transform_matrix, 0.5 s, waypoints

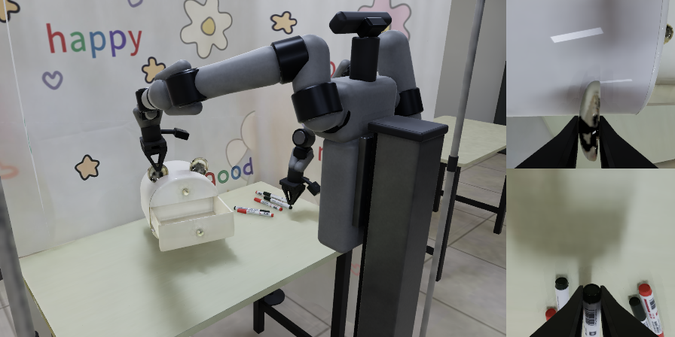R 394 -202 53, 12 2 -99, -16 99 0, 14. L 530 253 257, -2 -9 -100, -95 31 -1, 17. Camera -587 808 694, 72 -61 -34, -64 -76 0
right matrix: -0.980 -0.158 0.121 0.394 -0.157 0.987 0.021 -0.202 -0.123 0.001 -0.992 0.053; gripper: 0.014
left matrix: -0.305 -0.952 -0.021 0.530 -0.948 0.306 -0.086 0.253 0.089 -0.006 -0.996 0.257; gripper: 0.017

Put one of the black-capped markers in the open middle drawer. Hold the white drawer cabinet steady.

right matrix: -0.944 -0.302 0.132 0.369 -0.302 0.953 0.019 -0.148 -0.132 -0.022 -0.991 0.097; gripper: 0.000
left matrix: -0.304 -0.952 -0.024 0.528 -0.949 0.305 -0.086 0.253 0.089 -0.003 -0.996 0.255; gripper: 0.004
